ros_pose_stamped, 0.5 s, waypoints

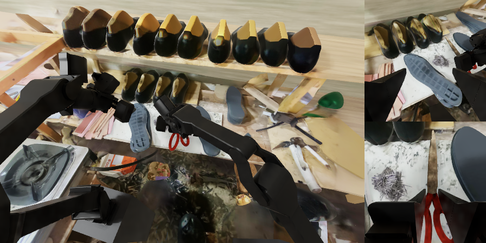R 372 146 32, 51 12 -85, 13 -99 -6, 19. L 317 339 184, 63 -21 -74, -31 -95 0, 86. Camera 3 36 591, 58 16 -80, 26 -97 -1
right_pose: {position: {x: 0.3719, y: 0.1459, z: 0.0318}, orientation: {x: -0.960, y: -0.052, z: -0.270, w: 0.048}}
right_gripper: {position: 0.0185}
left_pose: {position: {x: 0.3165, y: 0.3390, z: 0.1845}, orientation: {x: 0.922, y: -0.146, z: 0.353, w: 0.058}}
left_gripper: {position: 0.0858}

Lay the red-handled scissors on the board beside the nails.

right_pose: {position: {x: 0.3719, y: 0.1459, z: 0.0318}, orientation: {x: -0.960, y: -0.050, z: -0.270, w: 0.050}}
right_gripper: {position: 0.0376}
left_pose: {position: {x: 0.3163, y: 0.3392, z: 0.1836}, orientation: {x: 0.923, y: -0.146, z: 0.352, w: 0.056}}
left_gripper: {position: 0.0857}
